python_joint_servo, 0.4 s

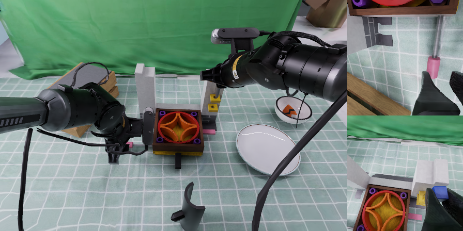R joints 31 99 -78 -37 28 47, 437 -99 206, 72 10 -69, 12 -99 -1, 16. L joints -30 99 -58 18 36 50, 341 153 57, 34 1 -94, -94 0 -34, 33. Camera 12 29 517, 69 -2 -73, 1 -100 3
right.servo_j([0.533, 1.733, -1.359, -0.649, 0.496, 0.816])
right.gripper.move(0.016)
left.servo_j([-0.521, 1.731, -1.017, 0.309, 0.624, 0.869])
left.gripper.move(0.033)

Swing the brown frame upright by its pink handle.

right.servo_j([0.534, 1.734, -1.364, -0.698, 0.469, 0.857])
right.gripper.move(0.000)
left.servo_j([-0.521, 1.731, -1.017, 0.310, 0.623, 0.866])
